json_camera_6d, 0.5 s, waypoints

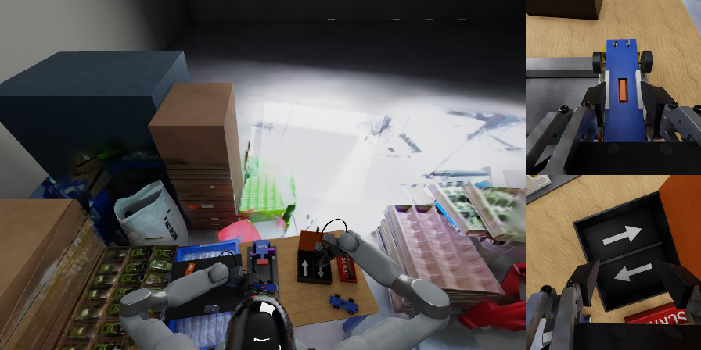R 295 459 1266, -30 56 77, 43 -64 63, 65. L 0 598 1250, 73 47 50, 3 71 -70, 40. Camera 1436, 0 -71 -71
{"right": {"position": [0.295, 0.459, 1.266], "rotation": [-0.852, -0.522, 0.048, 0.430, -0.644, 0.633], "gripper": 0.065}, "left": {"position": [0.000, 0.598, 1.250], "rotation": [0.685, -0.526, -0.505, 0.029, 0.711, -0.702], "gripper": 0.040}}

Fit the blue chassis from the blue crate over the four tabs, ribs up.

{"right": {"position": [0.296, 0.459, 1.266], "rotation": [-0.852, -0.522, 0.049, 0.431, -0.644, 0.633], "gripper": 0.065}, "left": {"position": [0.000, 0.602, 1.255], "rotation": [0.685, -0.526, -0.503, 0.030, 0.711, -0.703], "gripper": 0.029}}
